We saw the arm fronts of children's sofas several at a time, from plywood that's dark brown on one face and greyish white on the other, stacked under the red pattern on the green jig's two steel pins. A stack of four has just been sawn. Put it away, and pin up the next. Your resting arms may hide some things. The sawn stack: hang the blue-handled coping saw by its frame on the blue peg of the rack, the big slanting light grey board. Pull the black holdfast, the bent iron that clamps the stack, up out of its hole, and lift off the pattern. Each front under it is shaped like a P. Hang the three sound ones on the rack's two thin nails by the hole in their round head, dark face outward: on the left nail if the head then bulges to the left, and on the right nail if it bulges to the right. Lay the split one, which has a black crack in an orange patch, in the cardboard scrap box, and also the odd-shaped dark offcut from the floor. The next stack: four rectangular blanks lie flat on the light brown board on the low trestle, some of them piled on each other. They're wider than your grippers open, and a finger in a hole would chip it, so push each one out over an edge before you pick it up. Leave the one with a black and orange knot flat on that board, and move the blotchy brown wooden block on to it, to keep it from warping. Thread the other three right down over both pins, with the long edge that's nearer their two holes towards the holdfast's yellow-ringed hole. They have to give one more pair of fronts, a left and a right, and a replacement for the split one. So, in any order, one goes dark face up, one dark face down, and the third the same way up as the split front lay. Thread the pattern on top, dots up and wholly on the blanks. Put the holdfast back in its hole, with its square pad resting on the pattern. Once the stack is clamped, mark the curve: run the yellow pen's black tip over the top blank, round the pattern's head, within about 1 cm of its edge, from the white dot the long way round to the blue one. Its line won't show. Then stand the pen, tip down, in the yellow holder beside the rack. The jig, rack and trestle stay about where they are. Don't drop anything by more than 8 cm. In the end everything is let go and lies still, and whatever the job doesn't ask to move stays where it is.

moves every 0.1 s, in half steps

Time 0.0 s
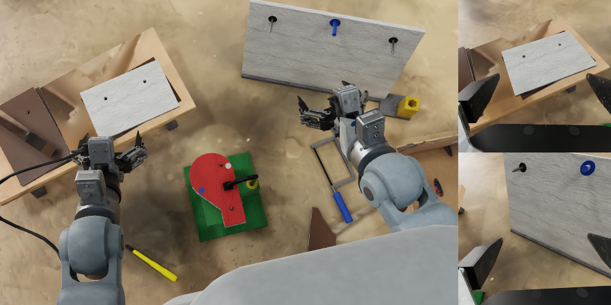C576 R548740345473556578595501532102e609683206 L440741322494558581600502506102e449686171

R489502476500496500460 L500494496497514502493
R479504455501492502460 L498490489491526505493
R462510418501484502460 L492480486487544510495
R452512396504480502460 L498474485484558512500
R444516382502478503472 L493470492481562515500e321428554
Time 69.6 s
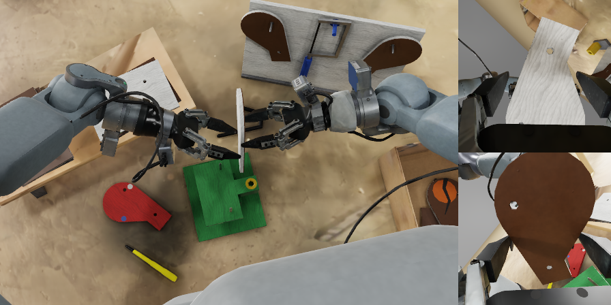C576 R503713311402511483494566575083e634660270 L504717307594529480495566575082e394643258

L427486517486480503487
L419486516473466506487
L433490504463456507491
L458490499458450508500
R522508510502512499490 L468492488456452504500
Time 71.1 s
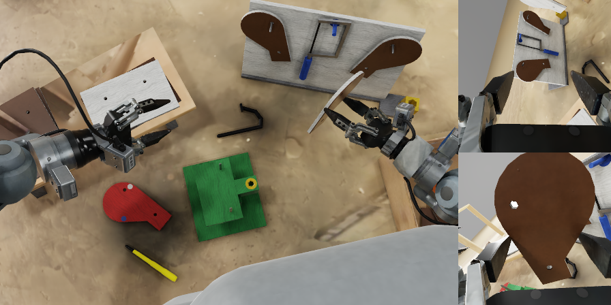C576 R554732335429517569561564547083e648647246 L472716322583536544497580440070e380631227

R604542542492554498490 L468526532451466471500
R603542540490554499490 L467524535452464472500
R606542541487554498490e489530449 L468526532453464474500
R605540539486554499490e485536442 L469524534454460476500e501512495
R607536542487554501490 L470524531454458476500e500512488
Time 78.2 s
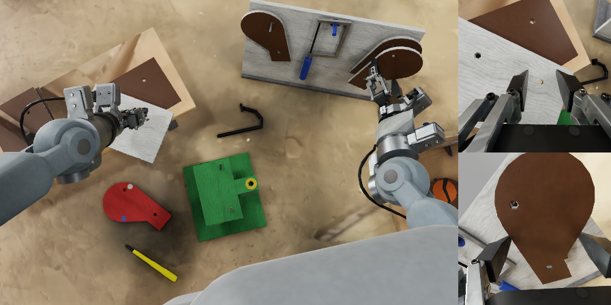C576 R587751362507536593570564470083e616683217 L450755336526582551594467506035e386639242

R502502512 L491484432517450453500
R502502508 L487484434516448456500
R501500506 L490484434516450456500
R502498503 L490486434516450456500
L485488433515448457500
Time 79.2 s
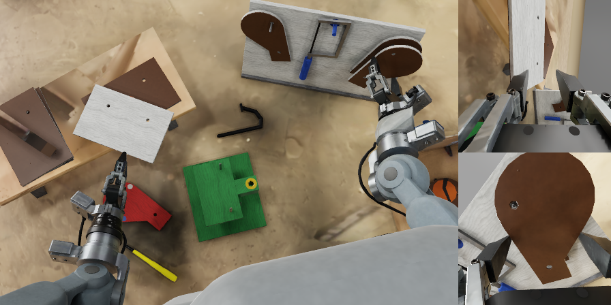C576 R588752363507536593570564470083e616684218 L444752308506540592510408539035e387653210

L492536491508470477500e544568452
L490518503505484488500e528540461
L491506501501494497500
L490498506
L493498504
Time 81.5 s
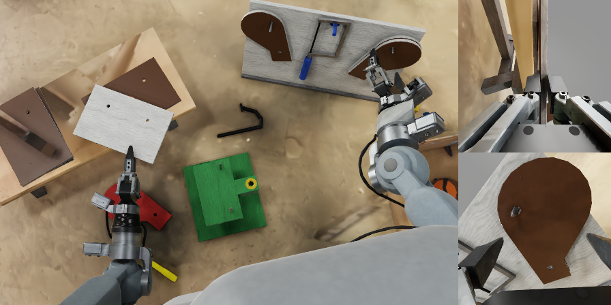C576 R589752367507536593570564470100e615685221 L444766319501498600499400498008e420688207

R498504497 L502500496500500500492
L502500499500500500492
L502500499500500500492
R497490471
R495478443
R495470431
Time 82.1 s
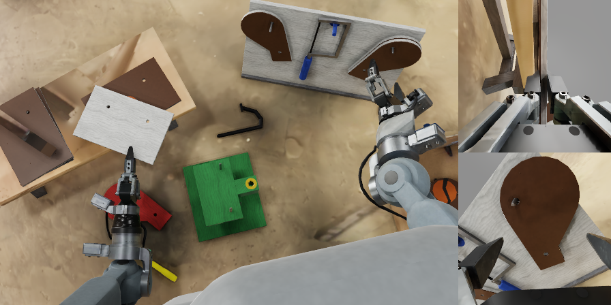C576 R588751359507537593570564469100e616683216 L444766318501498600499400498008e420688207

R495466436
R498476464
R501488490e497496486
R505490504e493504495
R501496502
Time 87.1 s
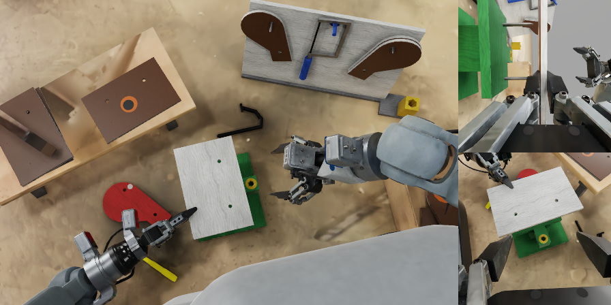C576 R519730295438579504507501600080e645653251 L483752281583499556499400501008e400671206

L502502496
L502502496
L502502496
L502502496
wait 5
L498504501
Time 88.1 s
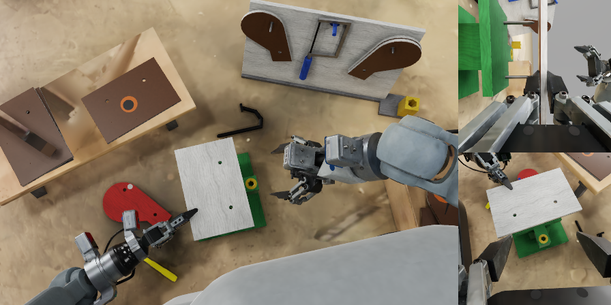C576 R519730295438579504507501600080e645653251 L483753281583500555499400501008e400671206

L497506502
L497510502
L498512501
L500512500
L499512498
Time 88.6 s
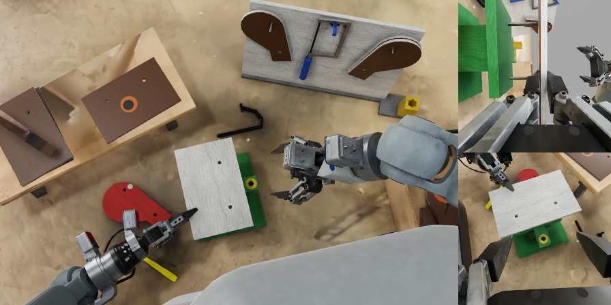C576 R519730295438579504507501600080e645653251 L483755281583499555499400500008e402673207

L499512498
L500514500
L498514501
L498514501
L497508499
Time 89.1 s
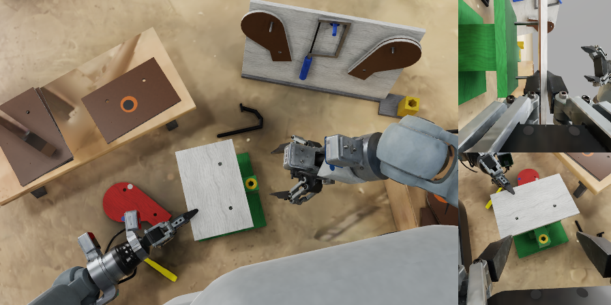C576 R519730295438579504507501600080e645653251 L483758281583499555499400500008e404675208

L498504501
hold
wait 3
L498514501
L498530501
L497540499
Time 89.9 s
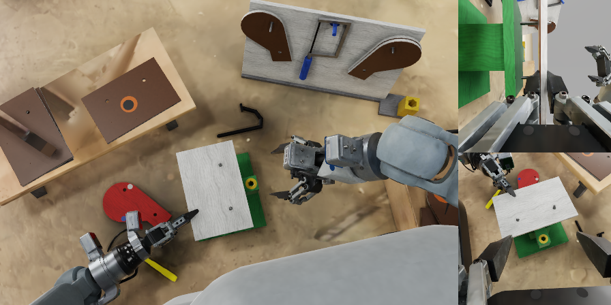C576 R519730295438579504507501600080e645653251 L483760281584499555499400500008e406677209

L497542499
L497526499
L496512500
L497502499500500500514
L498500501500500500508
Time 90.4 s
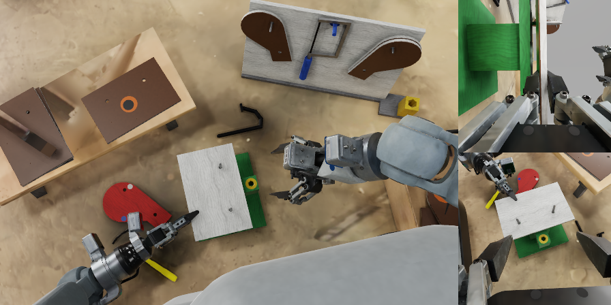C576 R519730295438579504507501600080e645653251 L483765281583499555499400500013e410681211

L498500501500500500506
hold
hold
hold
L482500489
L466500478
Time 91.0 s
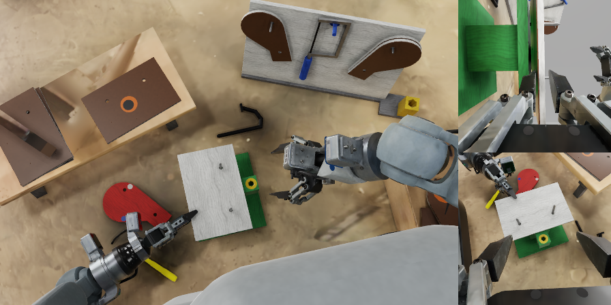C576 R519730295438579504507501600080e645653251 L481765280583498555498400500016e408679210

L447494464
L438484457
L422464489490494519540e428418447
L417448524481490536540e402372438
L413420554482486538540
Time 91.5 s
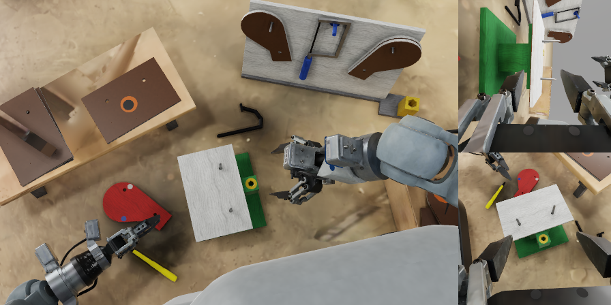C576 R519730295438579504507501600080e645653251 L459760279578521559518402511052e394660201

L429416561482486538524
L433422559482488540512
L428422560480488541500
L429424561480488541500
L429424561480488541500
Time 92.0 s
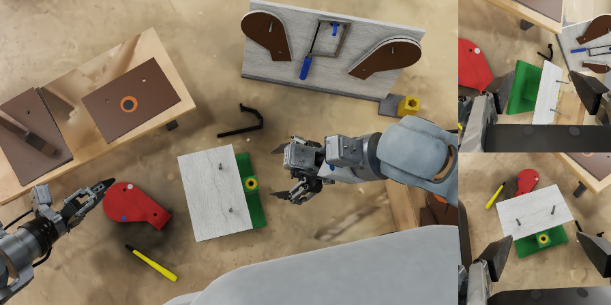C576 R519730295438579504507501600080e645653251 L435744294552561559551422535069e380626199

L426426563480486541500
L424426564480486541500
L419454567477484541500
L413482573475482540500
L409506575475482540500
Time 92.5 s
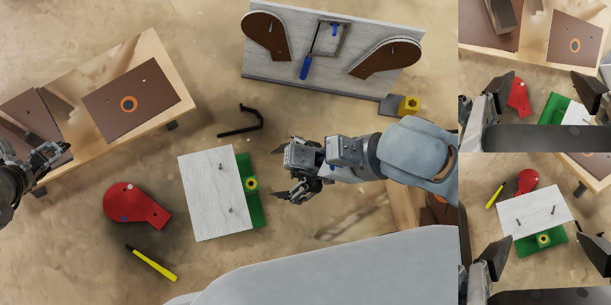C576 R519730295438579504507501600080e645653251 L412736308514588545568458560069e380622202

L401518577476482539500
L398526575476480539500
L395528574475478540500e542644589
L417522561481482532500e542610582
L438516545487486521500
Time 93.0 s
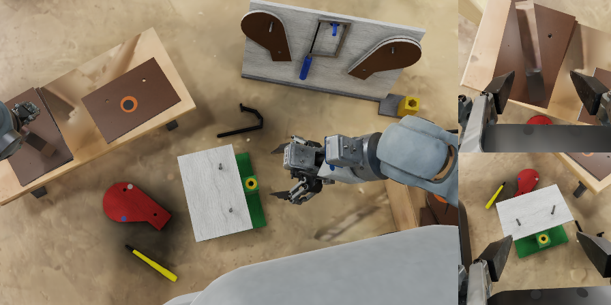C576 R519730295438579504507501600080e645653251 L389742324478594525565495576069e387652218

L461508520494492513500
L488504507
L496502498
L498502497
L498502497
L498502497
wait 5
L495520499500492500500
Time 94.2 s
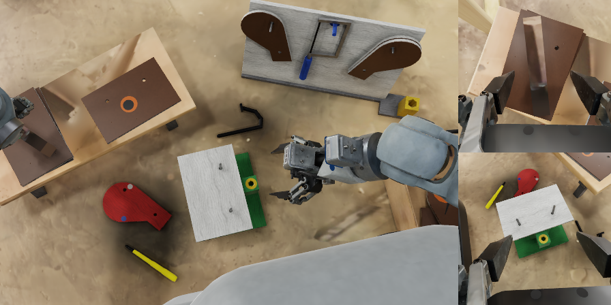C576 R519730295438579504507501600080e645653251 L386743326473594523563499578069e388655223

L489540497500486500500
L495552496497486499500
L495552496497490499500
L497544499
L498540497
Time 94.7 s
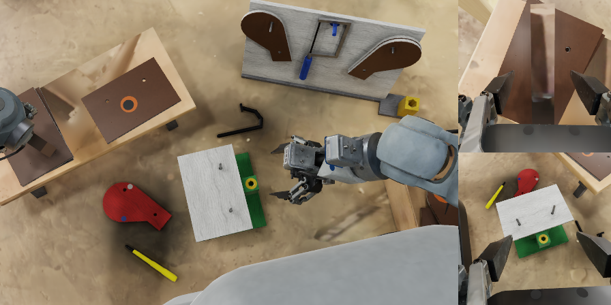C576 R519730295438579504507501600080e645653251 L384753326471594520556500583069e391660225

L502536499
L502536499
L502522499
L502508499
L502502503502498499460
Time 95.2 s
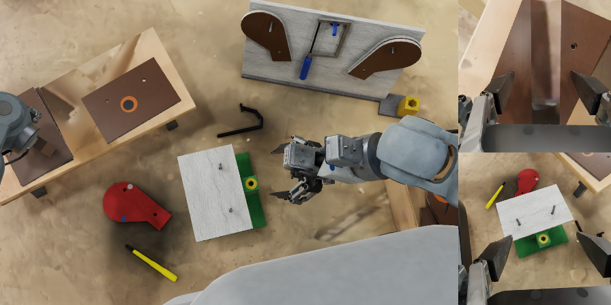C576 R519730295438579504507501600080e645653251 L384759325471594519556500583064e393662225

L502502503502498499460
L503502501499500498460
L504500502499500498460
L503500501500500500466
L503500501502500499466
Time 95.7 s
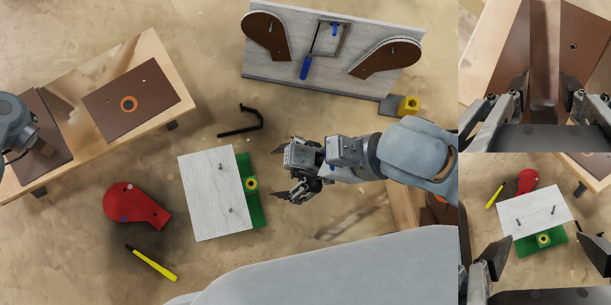C576 R519730295438579504507501600080e645653251 L384759325472594519555500583034e393662226

L503500501500500500466
hold
hold
hold
hold
L501476502500502500490
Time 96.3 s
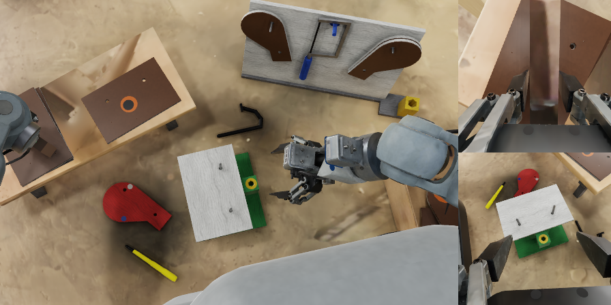C576 R519730295438579504507501600080e645653251 L384759325472594519556500583034e393662226

L504452502500504500490
L532448519503530501490
L564460535503554501490
L586484534500566500490
L587494535502570499490
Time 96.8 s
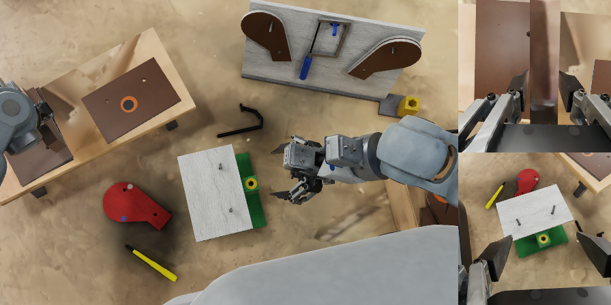C576 R519730295438579504507501600080e645653251 L398752331482594529584499555034e390657226

L583500533500570500490
L583500533501568502490
L587500535501568502490e479442556
L589502534500570500490e475414581
L571500535500570504490
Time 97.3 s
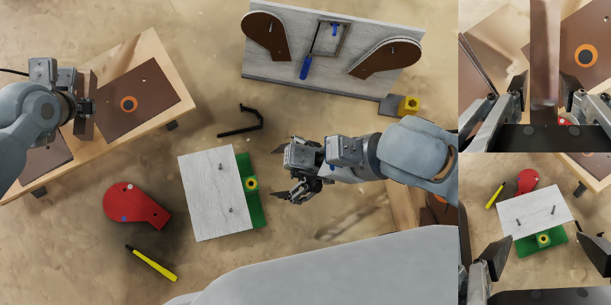C576 R519730295438579504507501600080e645653251 L423752340504594534600498493034e387647238

L566500534500568504490
L579502533501568502490
L576502537501568502490
L557502532501552502490
L541500527501538502490e522466563
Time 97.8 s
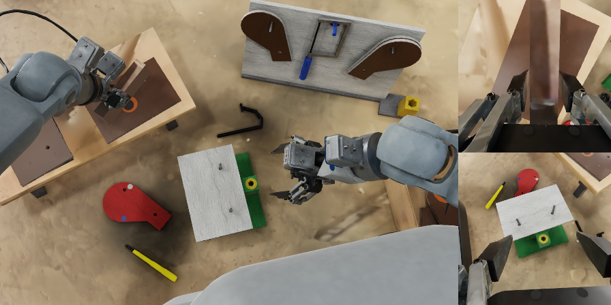C576 R519730295438579504507501600080e645653251 L442753347522594527580498440034e391639255

L513500515501518502490e513472539
L496498509502506503490
L492500502
L495500503
L496498505
L497498502
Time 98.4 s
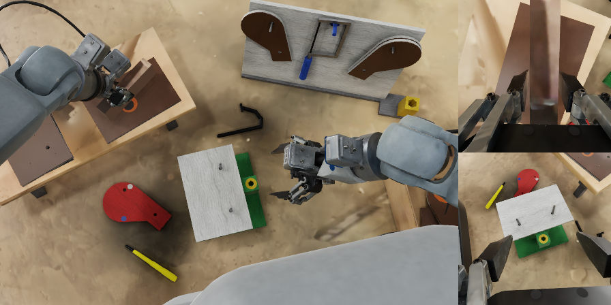C576 R519730295438579504507501600080e645653251 L443753348522594526577499436034e392636259

L497498502
hold
hold
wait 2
L502522499
L502544499
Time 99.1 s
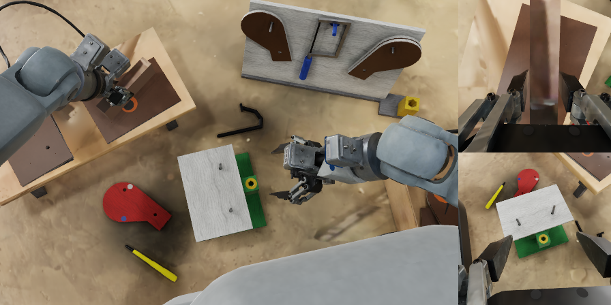C576 R519730295438579504507501600080e645653251 L443755349523594527577500436034e392636259

L500548496
L495538496
L496518500e507494517
L498510497e505490513
L497502499498500501526
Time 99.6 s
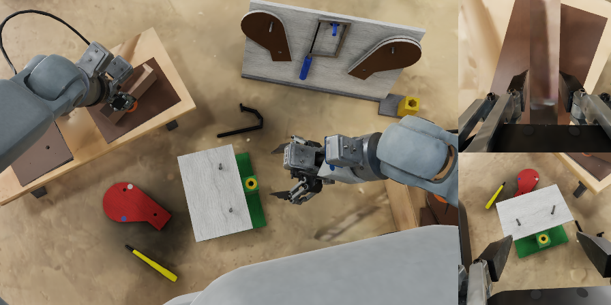C576 R519730295438579504507501600080e645653251 L443761348523594527577500436035e394638262

L499502498497498499526
L499502498498498501523
L499504498500500500508
hold
L501502497
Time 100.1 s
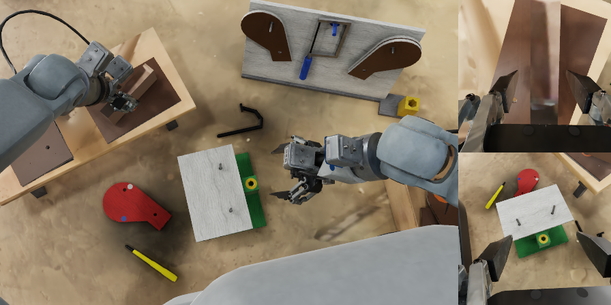C576 R519730295438579504507501600080e645653251 L443761348523594526577499436059e394638262

hold
hold
L496478498
L494456494
L481430490502490499510
L470418485505482497510
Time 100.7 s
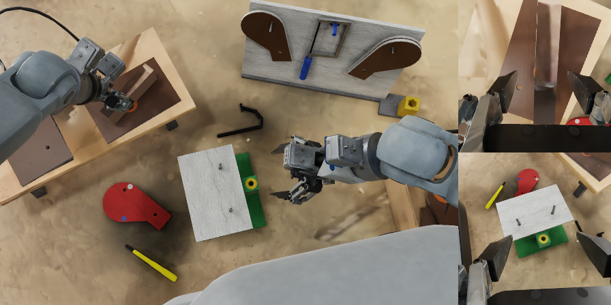C576 R519730295438579504507501600080e645653251 L439752346521594528580500440065e390633256

L436434472510464497507e452462419
L414456462513446495500e453472402
L399474449510440497500
L404476449507440496500
L405472455505440497500
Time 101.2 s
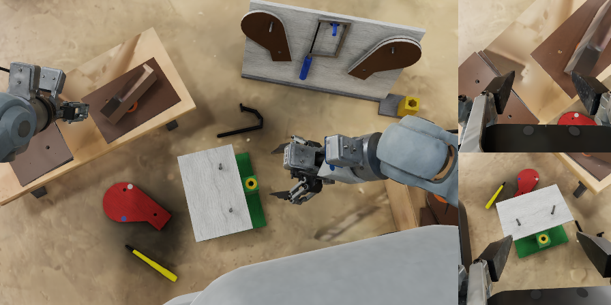C576 R519730295438579504507501600080e645653251 L414743336504591542599501487069e381627234

L401472455502438496500
L402472457498438497500
L397472457494440497500
L419476471494454497500
L433478480496464498500
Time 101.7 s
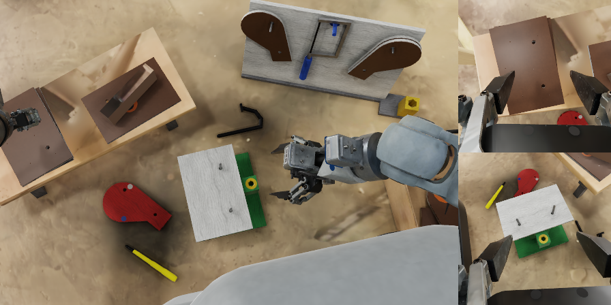C576 R519730295438579504507501600080e645653251 L391737325487593535593499537069e378624223

L464486493500480500500
L484492500501494502500
L499496503
L501496502
L499496503
L502498503
L501498502
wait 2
L487514517499498498500
L472530532499496498500
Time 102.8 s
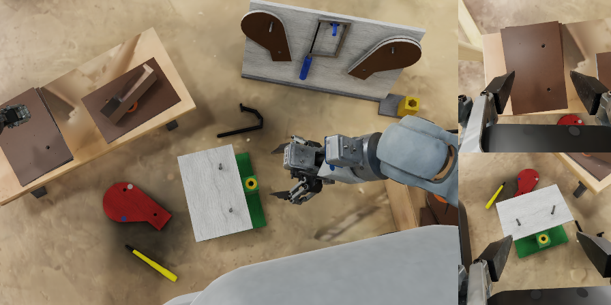C576 R519730295438579504507501600080e645653251 L386738327485593534591498542069e379625225

L446554554496490500500
L428570564493488500500
L419576572492486498500
L410578568493484500500
L422578554496486500500
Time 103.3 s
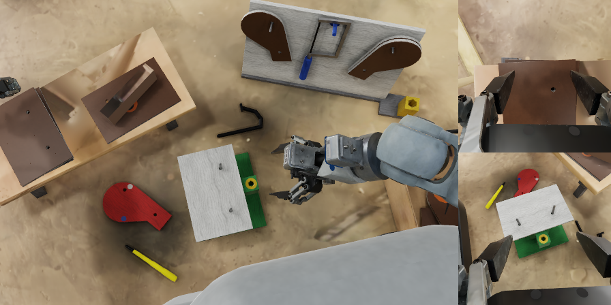C576 R519730295438579504507501600080e645653251 L373754346486595529586497550069e386635246

L435580535495490503500
L459566505495494503500
L483546487
L493524467498490501500
L504512459498484501500
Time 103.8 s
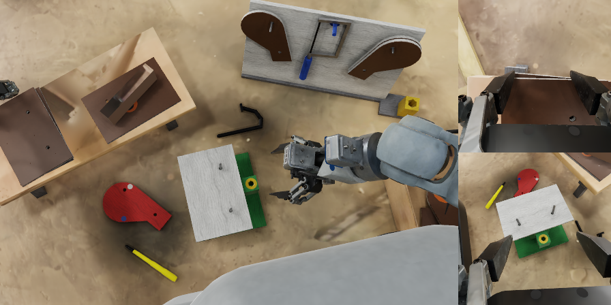C576 R519730295438579504507501600080e645653251 L367766346483595526582499557069e391642253

L509504456500478500500
L515504454500476500500
L520504454499478498500e486490476
L521506456499478498500e488492479
L516504456498478501500
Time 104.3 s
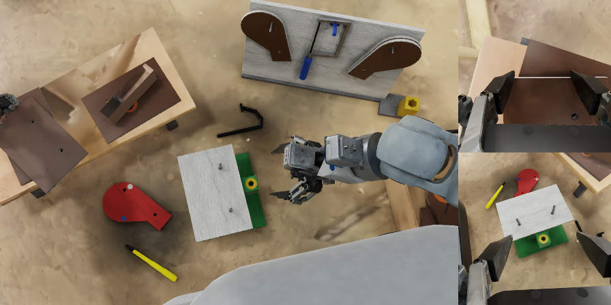C576 R519730295438579504507501600080e645653251 L369766336477595522569499573069e388640247

L521504456499476498500
L525504456499476498500
L525504458499478498500
L526506462499480498500
L523504464499480498500
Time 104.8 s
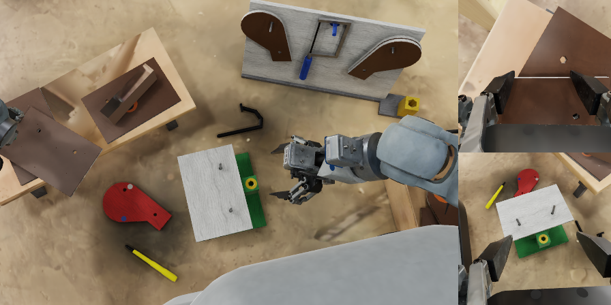C576 R519730295438579504507501600080e645653251 L373766326473595516549499587069e386640242

L517504477499490498500
L508504491
L501502497
L501502497
L501502497
L501502497
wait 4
L498476501504496500500
L498452504508494498500
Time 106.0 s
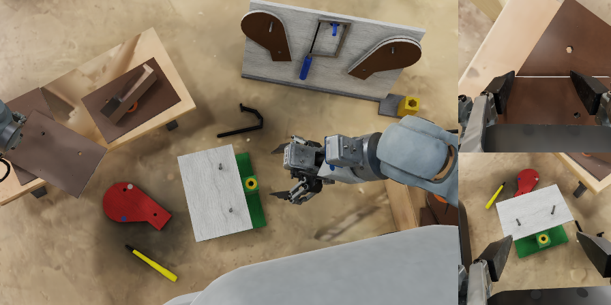C576 R519730295438579504507501600080e645653251 L375764323473595516546498589069e384639238

L509444511532484491465
L524448518555474483465
L534468499557472479475
L540476502560470480492
L544480496560472480500e498508425
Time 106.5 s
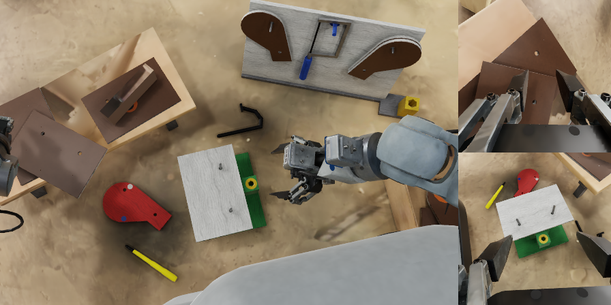C576 R519730295438579504507501600080e645653251 L380752327478580556519448583034e380634219

L542484485559474478500e505520433
L544488456558484476500
L548492431557494479500
L543508390539512487500
L544516368524526493500
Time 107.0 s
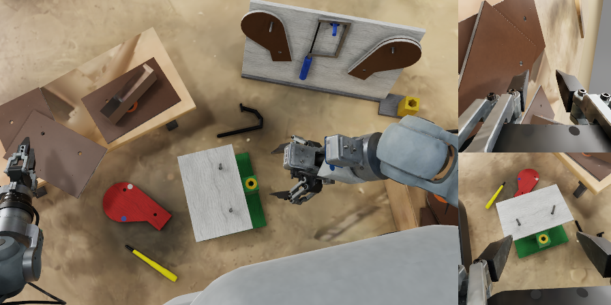C576 R519730295438579504507501600080e645653251 L393749313490549587504413549034e382638203

L538528365516522496500e509498456
L550534379517512490500e518530455
L551536408514498488500
L539534436509490488500
L519516473505494493500
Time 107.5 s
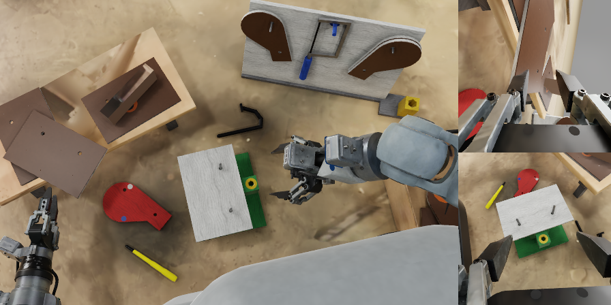C576 R519730295438579504507501600080e645653251 L405755290497537593498407537034e385643195

L503512489e508510486
L492500502e503502489
L494500501
hold
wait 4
L499516503517500502500
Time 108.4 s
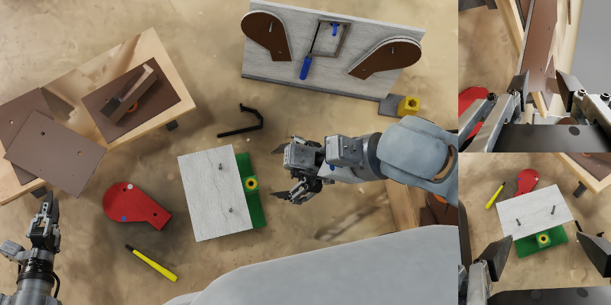C576 R519730295438579504507501600080e645653251 L405755289497537593498407537034e386644193

L499532505535500501500
L490556503545498502500
L476562507551498505500e639678510
L473548522533498506500e614630522
L462532534515494505500
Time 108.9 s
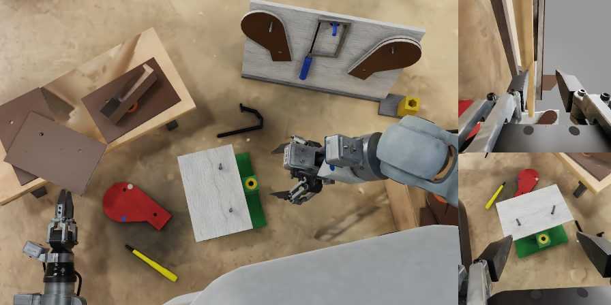C576 R519730295438579504507501600080e645653251 L407766294499500600497400500034e410678194

L468506544506496506500
L486500545
L496498525501500502466
L499498510500500500466e508504498
L499500498500500500477
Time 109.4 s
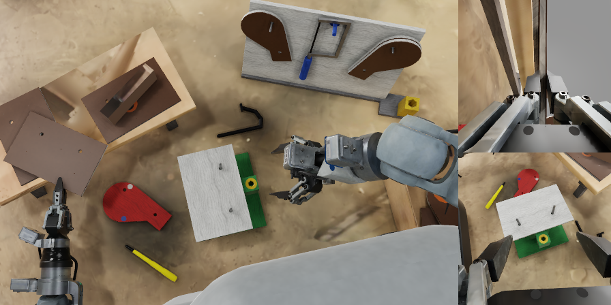C576 R519730295438579504507501600080e645653251 L404766300498498600499400498008e413682198

L496500498500498500492
L500500500500498500492
L500500500500500500492
hold
hold
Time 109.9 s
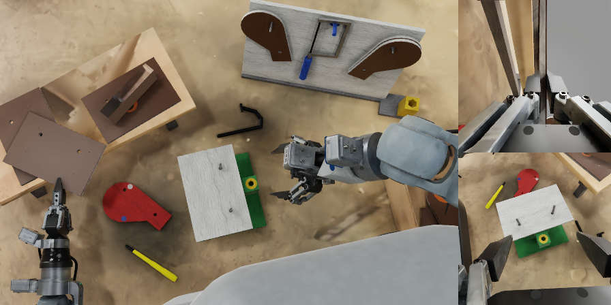C576 R519730295438579504507501600080e645653251 L404766300497498600499400498008e413681197

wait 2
L500478496
L501456490
L514428485502506499492
L537414484503512498492
L572424482503528498492e459440461
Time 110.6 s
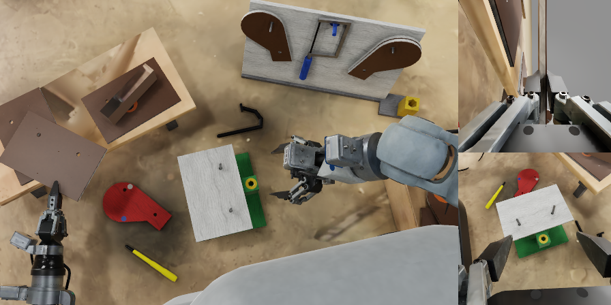C576 R519730295438579504507501600080e645653251 L406755297502499600500400499008e404671191

L602438481501540497492e468450472
L607456478499542498492
L610466479502546499492
L619486478501548497492
L615496480502546499492
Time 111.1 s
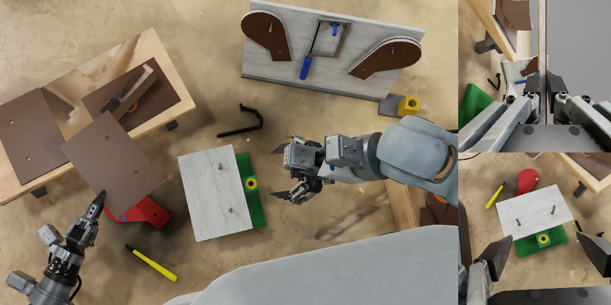C576 R519730295438579504507501600080e645653251 L438746289546500589499400500008e398663190

L614506481500546500492e505518518
L611514480500546500492e514526520
L584510489502534499492
L558506497502524499492
L529502497500512500492
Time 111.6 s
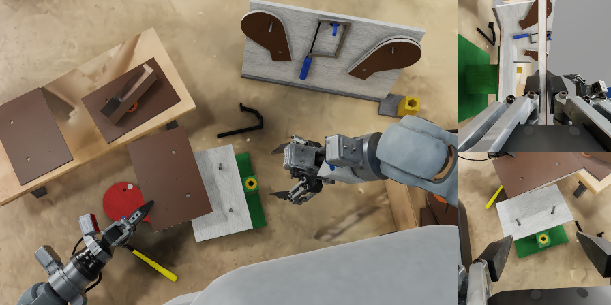C576 R519730295438579504507501600080e645653251 L461750285572500570500400501008e400667195

L508498502
L501496502
L499496503
L499496503
L499496503
L499496503
L501496502
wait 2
